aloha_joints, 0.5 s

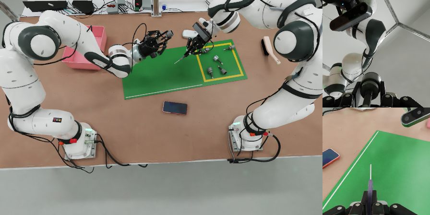R joints 14 21 5 -116 54 113 -135, 450 -170 172, -38 68 -63, 86 51 3, 10. L joints -7 36 -34 -122 -130 89 29, 433 -39 360, 12 -83 55, 75 44 50, 32. Camera -174 26 1018, 31 -2 -95, -4 -100 1
[-0.115, 0.627, -0.598, -2.137, -2.263, 1.552, 0.501, 0.36, 0.252, 0.368, 0.092, -2.032, 0.944, 1.977, -2.360, 0.11]

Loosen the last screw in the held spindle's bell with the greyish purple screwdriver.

[-0.165, 0.587, -0.555, -2.140, -2.305, 1.541, 0.945, 0.00, 0.210, 0.641, 0.101, -1.822, 0.953, 1.845, -2.465, 0.00]
